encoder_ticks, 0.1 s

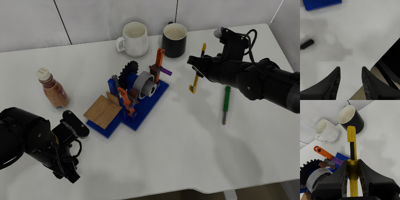R joints 19 93 -56 -5 9 43, 418 -154 173, 70 26 -67, -12 -88 -47, 16. L joints -27 80 -43 0 55 23, 201 204 104, 0 -2 -100, -76 -65 1, 35. Camera 24 15 687, 50 -4 -86, -8 -100 0
2263,3101,1411,1988,2154,2542,16,1738,2964,1556,2052,2670,2305,35

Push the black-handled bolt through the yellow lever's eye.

2235,3122,1324,2094,2266,2550,0,1759,2974,1569,2082,2660,2456,37
